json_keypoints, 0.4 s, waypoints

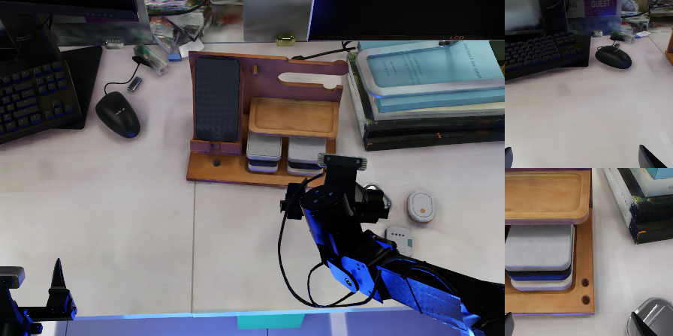R 390 -163 66, 84 -9 -53, -11 -99 -1, 81. L 239 305 123, 97 1 -25, -1 -100 -5, 88. Camera -14 -13 854, 49 -2 -87, -3 -100 1
{"right": {"points": [288.5, -152.7, 129.7, 395.4, -113.0, 66.7, 384.1, -213.8, 65.7]}, "left": {"points": [122.4, 304.4, 152.7, 238.3, 251.2, 120.3, 239.0, 358.8, 125.3]}}

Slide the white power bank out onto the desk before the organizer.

{"right": {"points": [320.6, -115.4, 134.4, 428.9, -74.7, 73.9, 418.3, -177.0, 73.5]}, "left": {"points": [122.5, 304.4, 152.8, 238.3, 251.1, 120.4, 239.0, 358.8, 125.4]}}
